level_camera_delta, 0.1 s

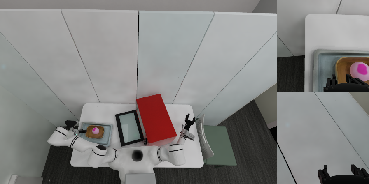R 521 1280 529, 46 -21 86, 80 51 -31, 62. L -486 1351 415, 15 90 40, 99 -13 -10, 24. Camera 1445, 1 85 53, 100 -2 0

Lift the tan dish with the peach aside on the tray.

L499506498502499500501
